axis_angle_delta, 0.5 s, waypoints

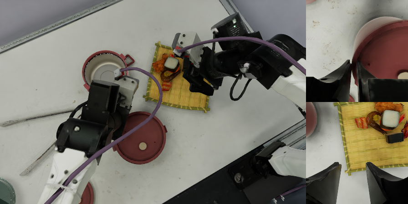R 301 -216 170, 39 43 -81, 68 -73 -6, 40. L 304 25 115, 25 -32 -91, -75 -66 2, 8. Camera 158 2 775, 23 -14 -96, -48 -88 1

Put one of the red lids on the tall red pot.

right position: 0.0 0.0 0.0; gripper: 4.0
left position: -0.1 0.4 0.0; rotation: 0.90 0.42 -0.09 1.1; gripper: 2.0
